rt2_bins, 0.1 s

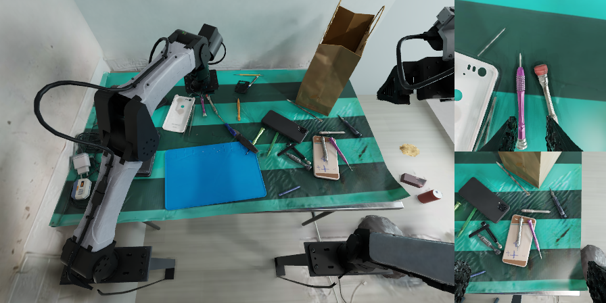R 283 -353 309, 48 0 -88, 2 -100 2, 94. L 519 74 68, 34 0 -94, 14 -99 5, 26. Camera -5 14 609, 48 -3 -88, -3 -100 1

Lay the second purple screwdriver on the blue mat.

0 128 128 128 128 128 128 0 127 128 120 129 131 128 186
